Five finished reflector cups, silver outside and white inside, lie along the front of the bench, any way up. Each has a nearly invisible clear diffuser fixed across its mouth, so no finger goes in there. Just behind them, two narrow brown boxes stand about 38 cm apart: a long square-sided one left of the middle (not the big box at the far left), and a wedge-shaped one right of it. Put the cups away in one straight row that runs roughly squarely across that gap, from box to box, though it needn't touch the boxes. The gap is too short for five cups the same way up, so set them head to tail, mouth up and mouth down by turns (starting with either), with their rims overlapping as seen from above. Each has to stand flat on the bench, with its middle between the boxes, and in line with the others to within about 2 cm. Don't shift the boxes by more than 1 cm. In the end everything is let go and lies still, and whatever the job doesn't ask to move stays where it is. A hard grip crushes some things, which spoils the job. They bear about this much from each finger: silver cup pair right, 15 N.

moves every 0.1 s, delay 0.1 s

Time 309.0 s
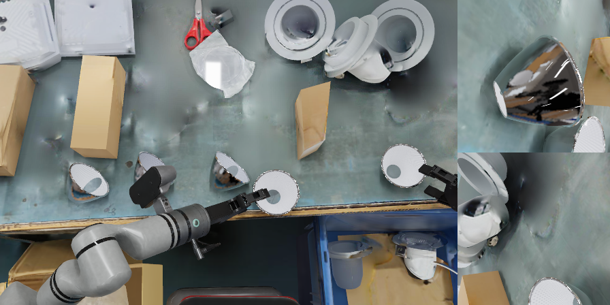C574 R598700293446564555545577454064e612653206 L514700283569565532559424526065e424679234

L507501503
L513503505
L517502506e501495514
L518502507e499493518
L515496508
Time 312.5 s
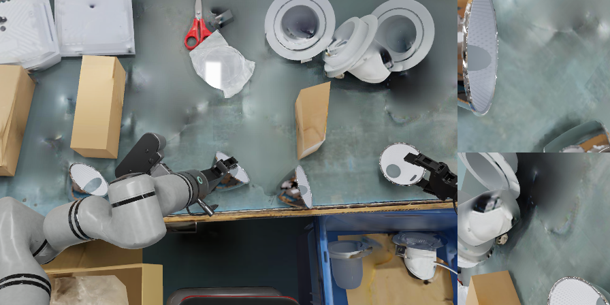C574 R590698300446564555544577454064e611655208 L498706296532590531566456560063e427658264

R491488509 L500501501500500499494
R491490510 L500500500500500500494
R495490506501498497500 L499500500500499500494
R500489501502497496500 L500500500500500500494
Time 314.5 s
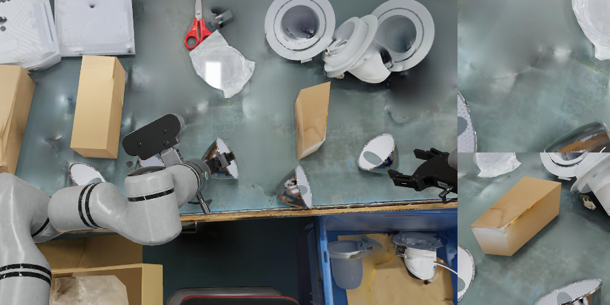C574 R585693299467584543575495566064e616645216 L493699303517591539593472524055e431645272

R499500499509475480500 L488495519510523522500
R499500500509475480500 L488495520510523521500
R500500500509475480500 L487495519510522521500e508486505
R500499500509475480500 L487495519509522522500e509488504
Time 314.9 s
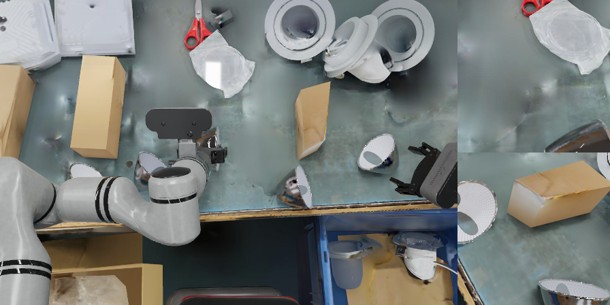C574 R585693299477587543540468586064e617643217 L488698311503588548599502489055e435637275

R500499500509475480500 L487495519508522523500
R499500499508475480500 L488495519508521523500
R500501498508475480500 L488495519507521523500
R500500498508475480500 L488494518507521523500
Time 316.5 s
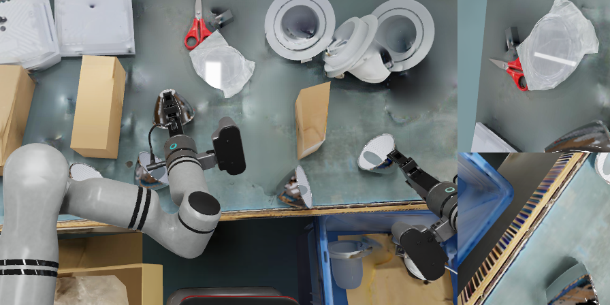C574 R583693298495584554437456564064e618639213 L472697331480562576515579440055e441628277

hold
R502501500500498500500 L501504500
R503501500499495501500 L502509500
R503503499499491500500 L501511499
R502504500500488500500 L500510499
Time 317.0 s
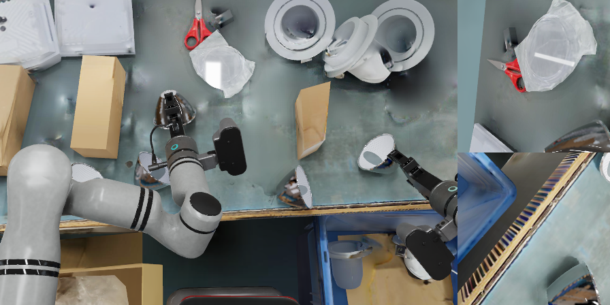C574 R584694298491584553431456558064e618638212 L473699331480562576515579440055e442629277

R502503499500487501500 L499506499e496510498
R503501498500488501500 L499502500e495509499
R500509504500494501500 L499500501500500499514
R497518510 L500498501500500499510
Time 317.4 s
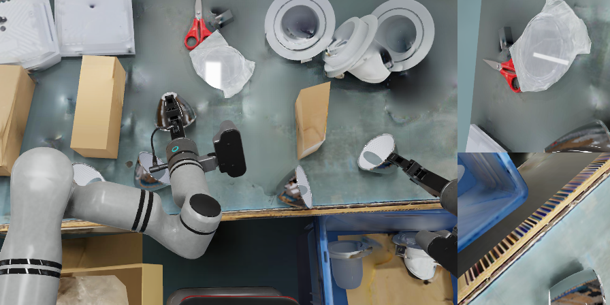C574 R585696298483584551423456547064e618639210 L473701331481562576515579440057e441632277

R493521513 L500498501500500500507
R493520514
R494517512 L501500493
R494514510 L503500486
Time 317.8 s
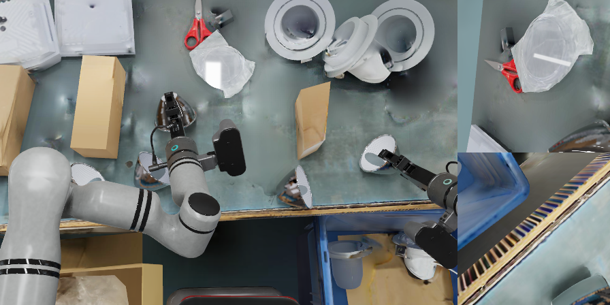C574 R584704303483584551423456547064e617644213 L473700331480561576515579441064e441632277

R496507506500500501495 L507500479
R497501502500500501495 L507500476
R499499500500500500494 L508499472499499501500e515512497
R499499500501500500494 L508498470499498503500e521511496
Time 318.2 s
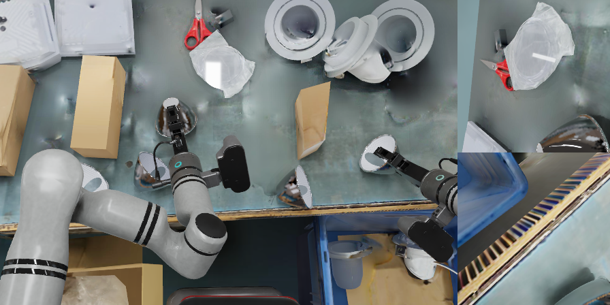C574 R583706304482584551423456547059e616646214 L475700321479561576515579441064e445633276

R499500500500500500494 L497496481491496509500
R499500500500500500494 L486493494483494514500
R499500500500500500494 L472476493479502509500
R500500500500500500495 L466464482476512503500
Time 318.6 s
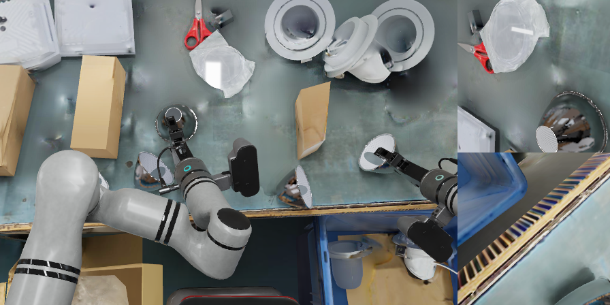C574 R583706305482584551423456546055e616646214 L471696315469573562504566425064e443628276

R500500500500500500495 L456460478479518499500
R500500500500500500507 L456464475481521496500e412455478
L456474475485520496500e414466464
L458481478489519496500
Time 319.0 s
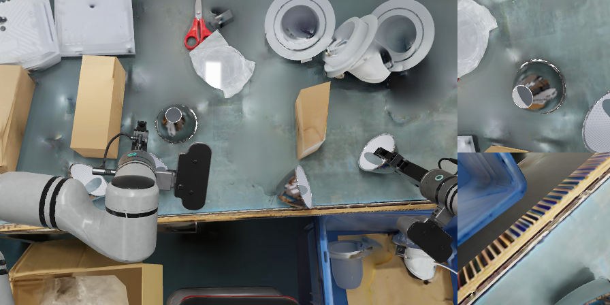C574 R583706305482584551423456546055e616646214 L456682305489588546478543412064e415614269

L461493479491519497500
L462499480493517497500
R500490500 L464506480496516497500
R499480500500499500500 L464509480497515497500
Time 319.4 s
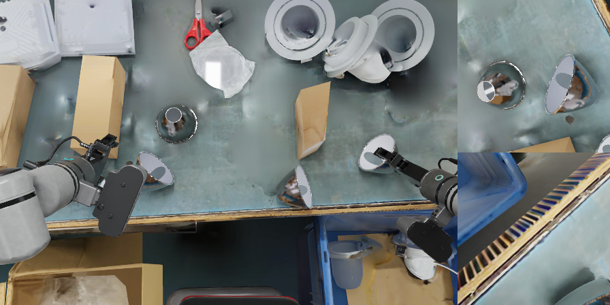C574 R583705304482584551424456547055e616645216 L443680298505592538453536419064e391610249

R490468505503493495500 L465513480498514498500
R483462507505488490500 L467515481500512498500
R472460512508481485500 L470517480502511498500
R466462514510477481500 L473518480502509498500
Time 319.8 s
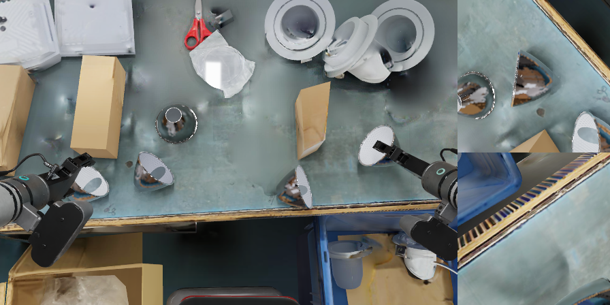C574 R576692307484583553412464531055e617638223 L431685291516591538436539433064e380613225

R462467516510475479500 L477517481502507498500e495521451
R461472516510476478500 L482515484503506497500e499524456
R460477516510476477500 L489515489503503497500
R459480516510475478500 L493514492503501498500
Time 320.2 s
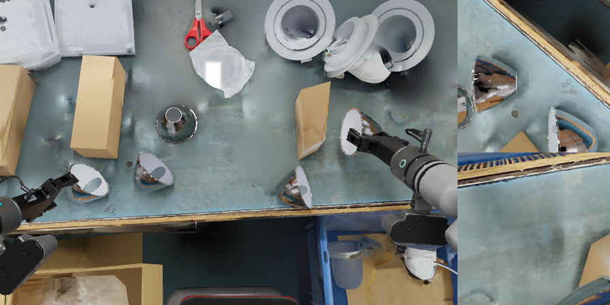C574 R561681312491580559400492496055e613630241 L424691286522589540431543442064e378619209

R458485516509475478500 L497507497
R457489515509477477500 L499502498
R456492515509477477500
R455494515508477477500
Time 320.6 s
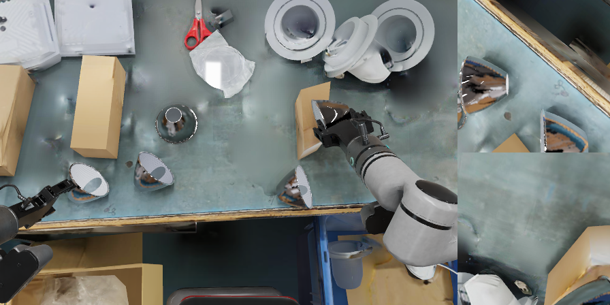C574 R545678319496576565411527464055e599625259 L423693285523588541430544444064e379622204

R456500514507478476500
R455503513507478475500
R455509512506478475500
R455512512506479475500
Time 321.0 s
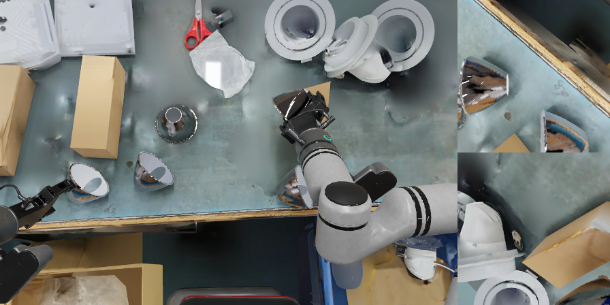C574 R529680324502570571441558444055e579623272 L423692285523588541430544444064e379622204

R456519511506481475500
R457523510505481475500
R462527506504484479500
R468528505503487483500
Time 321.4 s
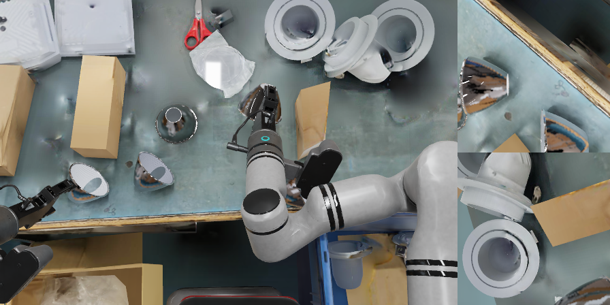C574 R515689329507563577480576439055e560625276 L423692285523588541430545444064e379622204

R479526502501492488500
R487521501501495494500
R494512500501498498500
R498505499
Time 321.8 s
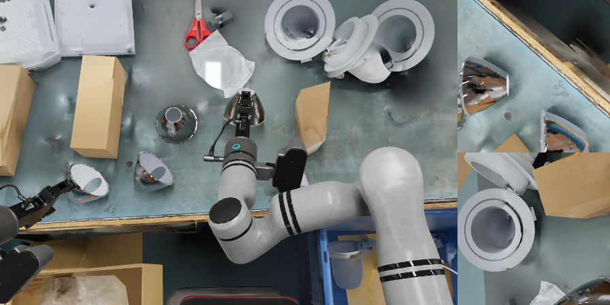C574 R509697330508561578494579439055e551629276 L423692285523588541430545444064e379622204

hold
hold
hold
R500505500 L502510505
R500510499 L504519509
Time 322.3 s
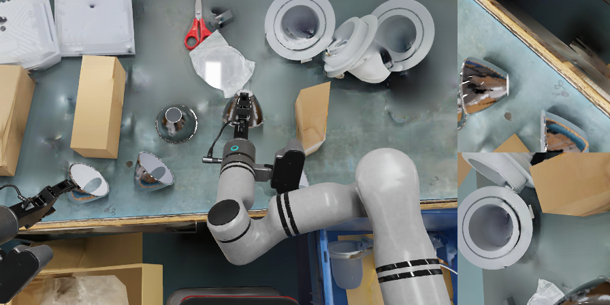C574 R509697330508561579494579439055e550630276 L423694285523588541431544443064e379624205

R499512499 L506523513
R499510499 L508524514
R499505499 L507522512
R499502499 L506518511
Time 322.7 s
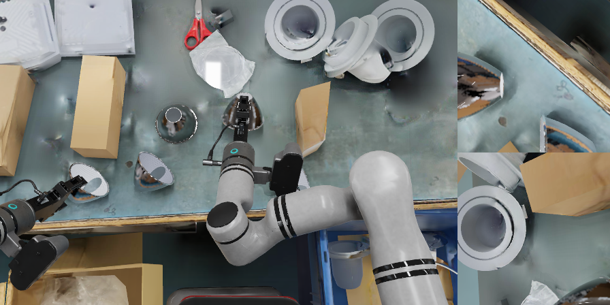C574 R509701330508561579494579439055e550632275 L425704290523588541430544443064e379630210

R500500501500500500514 L504510506500500500495
R500499502500500500509 L502503503500500500495
R500499502500500500507 L500501500500501500494
L500501500499500500494
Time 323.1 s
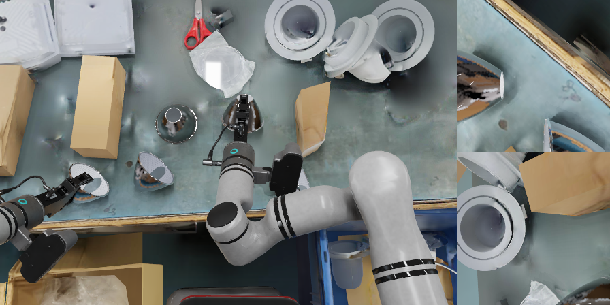C574 R509701330508561579494579439063e549632275 L426706291523588541430544444059e379633212

R499499493 L500501500499500500494
R498499485 L500501500500500500494
R496500478 L500501499500500500494
R496500475 L500501499500500500495
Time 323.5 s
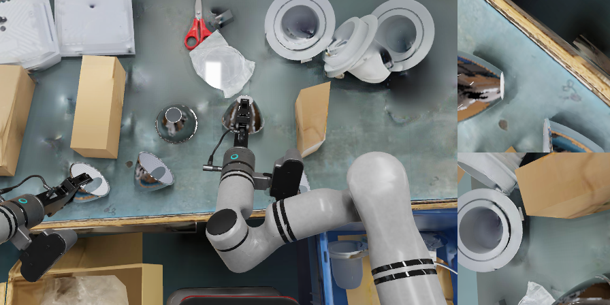C574 R509701325509561579493579439063e548633275 L426706291523588541431545444055e379633213

R497499475499498497500e493507497 L500501499499500500495
R498498477499496494500 L500500499499500500507
R504500494497492486500
R509503510495487477500
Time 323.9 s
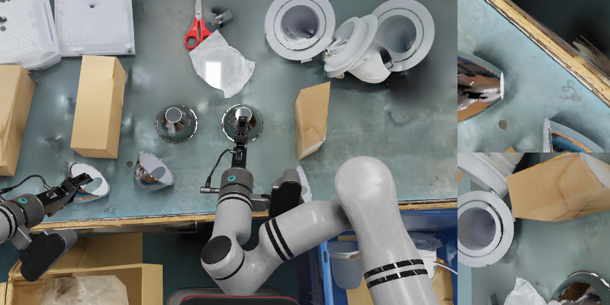C574 R508701317510562577507577437063e546633274 L426706291523588541430544443055e379633213

R511500515493485475500
R510499509490484476500
R510496503488483477500 L500490500
R511494498487482478500 L501479500
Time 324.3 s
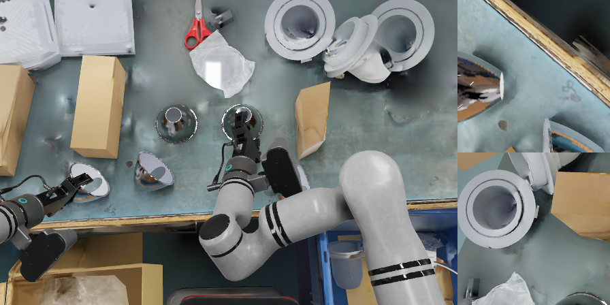C574 R513702321516568571549557434063e546625275 L426705290523589540431543442055e379631213

R509491491486482479500 L506463505503499498500
R508490486485482480500 L511455505504498497500
R507490481484481481500e505480500 L518448509505497495500
R508489478483481482500e504483499 L523444513506496493500
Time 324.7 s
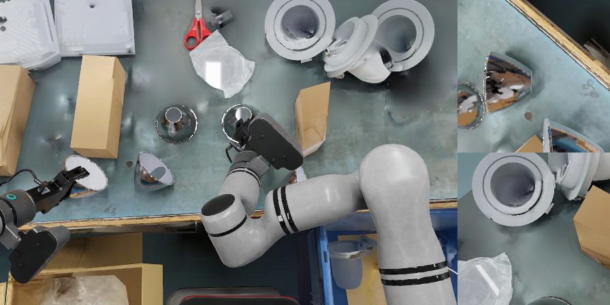C574 R517699315520578560580523444063e548616276 L431688292526586544435549442055e378625215

R509489474483482482500 L531448525508494489500
R508489472483482482500 L536456533509493486500e501503523
R508490470482481482500 L537479546510492485500e503523531
R508491469482480482500 L535500554510491484500
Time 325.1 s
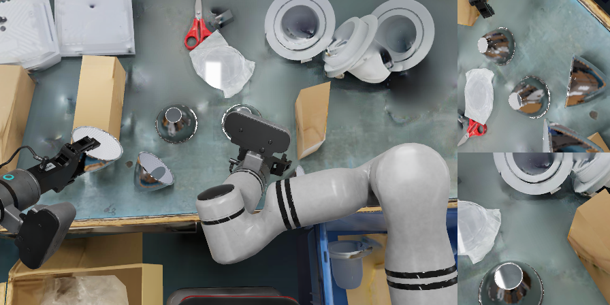C574 R521695303527585545594486468063e548610275 L443673305534575556454566440055e380625222

R509492469482481484500 L530520551509491487500
R508493469481481485500 L526530548508490490500
R508494473484484487500 L521536539507489494500
R506496476487486490500 L519536534507489496500
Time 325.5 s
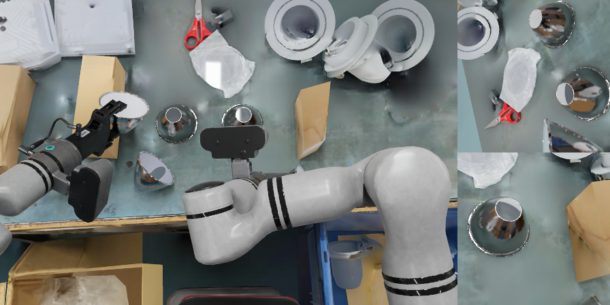C574 R525693291536588531592461501063e545608274 L452685323534565569473576441055e386644232

R505500482490490493500 L516534525505491498500
R505502488492493495500 L514530520504492499500
R503501494496496497500 L510523513504494499500
R501500497 L507520508503496499500
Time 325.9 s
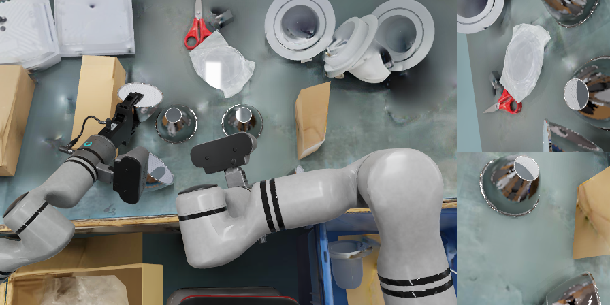C574 R526693286540588525588455516063e544608274 L457699331526560576480580443055e397661235

L503511504
L502502502
L501497502
L500498501
